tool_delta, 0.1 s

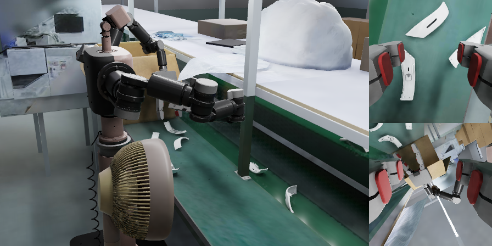R -14 577 1779, -53 17 83, -78 -49 -40, 106. L -83 733 2112, 14 93 -33, -82 -7 -56, 106. Camera 867, 0 34 94, 100 0 0

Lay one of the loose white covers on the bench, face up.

R500500500 L439467498504477502500
